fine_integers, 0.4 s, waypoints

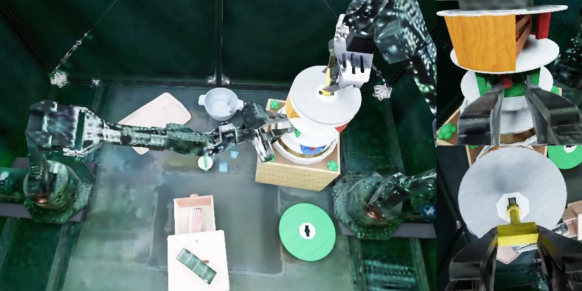R 155 -246 423, -1 -2 -100, -100 7 0, 42. L 127 -189 272, 31 -95 -2, -95 -31 0, 23. Camera -232 -27 927, 41 2 -91, 5 -100 1
15538,-24559,42304,21310,-22801,203,4243,12729,-18891,27157,14547,-10557,14280,2313

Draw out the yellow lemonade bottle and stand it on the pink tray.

15400,-24169,42206,21353,-22854,59,0,13579,-19147,27283,14586,-10507,14452,2051
